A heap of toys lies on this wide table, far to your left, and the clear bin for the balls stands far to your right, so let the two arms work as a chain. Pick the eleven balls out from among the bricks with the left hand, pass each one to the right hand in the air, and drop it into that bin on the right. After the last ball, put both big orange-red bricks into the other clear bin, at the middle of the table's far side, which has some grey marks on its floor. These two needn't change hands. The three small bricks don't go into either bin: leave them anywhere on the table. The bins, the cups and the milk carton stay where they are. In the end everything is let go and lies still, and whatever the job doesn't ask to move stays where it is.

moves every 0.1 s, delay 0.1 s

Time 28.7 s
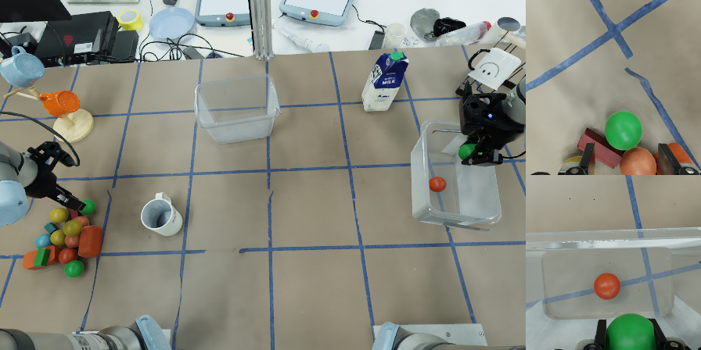C566 R615665334500600499519501598039 L361683312499600500580500440058

R502533521 L500530501500526500500
R501525516 L500531500500515500500
R500519512 L501532500500507500500
R500512508 L501529500500503500500
R499507504 L501526500
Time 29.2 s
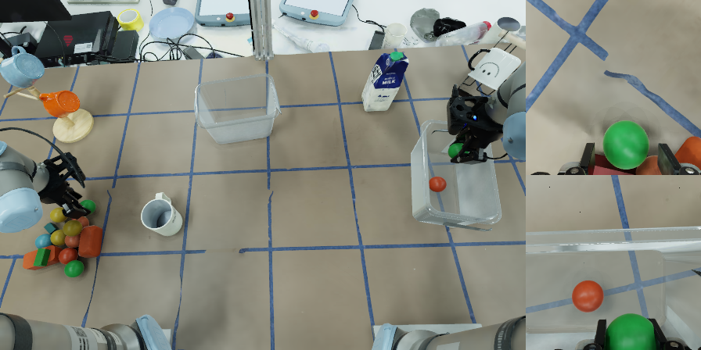C566 R616673339500600499519501598039 L361692312499600500565500424058

R499503502 L501519500
L501512501
L501507501
L501503501
hold
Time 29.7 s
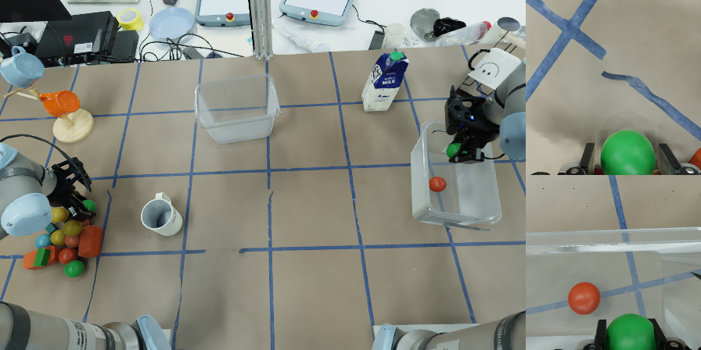C566 R615674340500600499519501598039 L361697312499600500564500424058

hold
hold
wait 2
R501500500500500500532 L500500500500500500460
R501499500500500500532 L500500500500500500460
R500494500500500500532 L499499500500500500460
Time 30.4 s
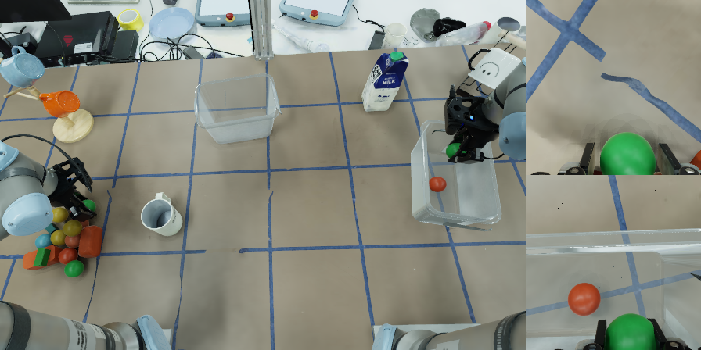C566 R615674340500600499519501598039 L361697312499600500564500423057

R500488500500500500532
R493471498500500500529 L499492500500500500460
R486454496501500500513 L499486500500500500461
R466443491501499502500 L499465500500500500461
R448437486501499504500 L499446500500500500461
